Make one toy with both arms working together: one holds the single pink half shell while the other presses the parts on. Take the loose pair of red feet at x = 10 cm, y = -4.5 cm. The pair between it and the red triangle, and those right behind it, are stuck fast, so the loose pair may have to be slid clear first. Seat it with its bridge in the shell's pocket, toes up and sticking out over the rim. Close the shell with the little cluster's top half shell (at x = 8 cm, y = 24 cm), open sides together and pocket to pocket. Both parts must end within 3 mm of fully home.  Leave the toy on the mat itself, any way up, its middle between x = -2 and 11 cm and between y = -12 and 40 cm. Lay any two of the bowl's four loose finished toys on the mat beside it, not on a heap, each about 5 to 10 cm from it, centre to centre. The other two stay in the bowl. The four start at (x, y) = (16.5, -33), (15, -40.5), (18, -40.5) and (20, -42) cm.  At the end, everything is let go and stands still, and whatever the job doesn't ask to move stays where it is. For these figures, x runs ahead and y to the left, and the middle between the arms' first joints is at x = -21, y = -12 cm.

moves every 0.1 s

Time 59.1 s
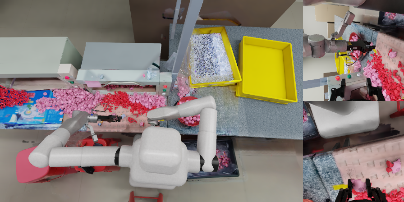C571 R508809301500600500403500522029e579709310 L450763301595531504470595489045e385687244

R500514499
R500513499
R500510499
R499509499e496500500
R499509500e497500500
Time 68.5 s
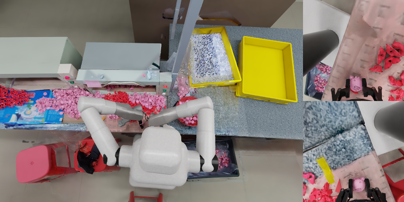C571 R510818301500600499458499409026e576711310 L481816303505598483463517591025e416703305

R500487501 L500484502
R500487501 L500484501
R500489501 L500486502
R500494501e504500500 L500491502
R500498501e503503500 L500496501
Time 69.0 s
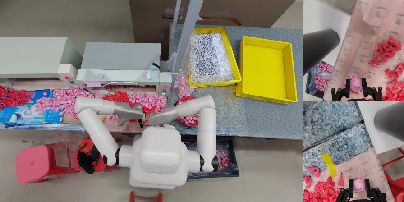C571 R510813302500600500458500409026e577709310 L481810303506599484463517591025e414700303

hold
hold
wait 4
R501500498498501500490e503500500
R504500492494503501490e507500499
R507500484488507502490e514500498
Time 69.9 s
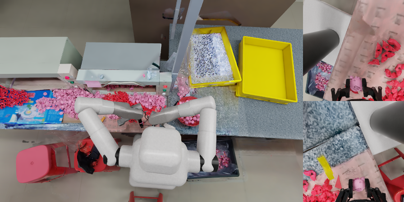C571 R510813299498600493456493411026e580709310 L481810303506599484463517591025e414700303

R510499477483510503490e520501497
R509496473479513505490e525501495
R507490471475516506490e530501494
R503481472473519508490e533500491
R497473476471522511490e536500489
